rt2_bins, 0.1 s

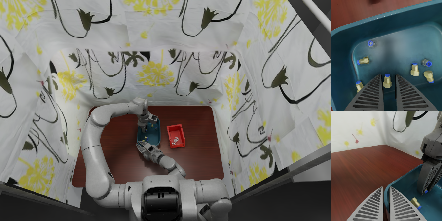R 402 145 62, 63 62 -46, 73 -68 9, 12. L 534 104 21, 0 1 -100, -97 26 0, 27. Camera -135 -3 1289, 55 -4 -83, -5 -100 1

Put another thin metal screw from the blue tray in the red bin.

0 128 128 128 128 128 128 237 128 128 128 128 128 128 195
